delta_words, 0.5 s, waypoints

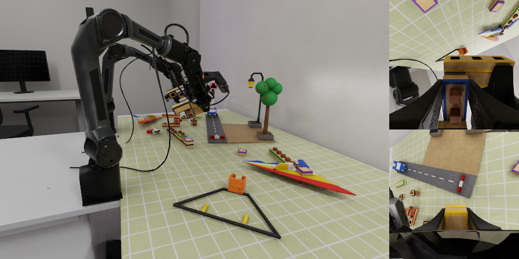R 41 147 823, 27 76 59, 29 52 -81, 31. L -32 142 842, 29 52 -80, 92 -39 8, 31. Camera 319, 0 28 96, 100 -1 0

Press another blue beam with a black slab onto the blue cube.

R left 5 up 17 away 13 tipaway 4 cw 1 close 31 L left 4 down 13 near 16 cw 1 tipleft 1 close 31
